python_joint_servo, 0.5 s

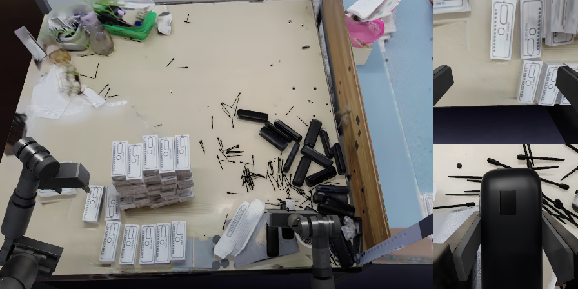R joints 104 -93 -93 -104 -4 94 4, 425 -268 51, 41 -2 -91, -4 -100 1, 38. L joints -123 -76 114 -115 -36 133 -41, 460 409 231, 3 -3 -100, 0 -100 3, 80. Camera 25 -41 1354, 46 1 -89, -2 -100 -1
right.servo_j([1.816, -1.617, -1.625, -1.808, -0.075, 1.635, 0.078])
right.gripper.move(0.038)
left.servo_j([-2.146, -1.325, 1.989, -2.003, -0.624, 2.328, -0.716])
left.gripper.move(0.080)

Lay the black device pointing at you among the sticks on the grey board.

right.servo_j([1.809, -1.614, -1.622, -1.796, -0.067, 1.617, 0.079])
right.gripper.move(0.031)
left.servo_j([-2.140, -1.326, 1.990, -2.007, -0.622, 2.327, -0.718])
